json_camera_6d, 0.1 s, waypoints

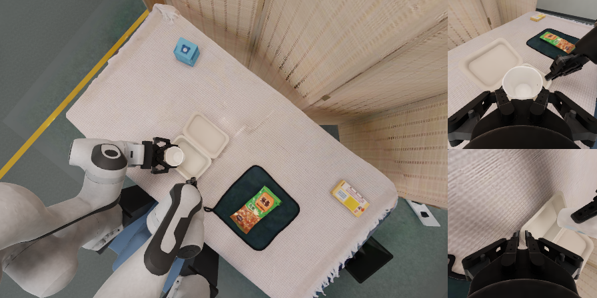R -130 144 827, -10 -44 89, -18 -87 -45, 13. L -193 30 768, 71 7 70, -4 100 -5, 63. Camera 877, -1 -5 -100
{"right": {"position": [-0.130, 0.144, 0.827], "rotation": [-0.979, 0.202, -0.007, -0.177, -0.873, -0.455], "gripper": 0.013}, "left": {"position": [-0.193, 0.030, 0.768], "rotation": [0.701, -0.011, -0.713, -0.041, 0.998, -0.055], "gripper": 0.063}}

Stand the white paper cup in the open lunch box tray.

{"right": {"position": [-0.130, 0.144, 0.828], "rotation": [-0.979, 0.204, -0.009, -0.178, -0.872, -0.456], "gripper": 0.000}, "left": {"position": [-0.193, 0.031, 0.788], "rotation": [0.705, -0.008, -0.709, -0.041, 0.998, -0.052], "gripper": 0.063}}
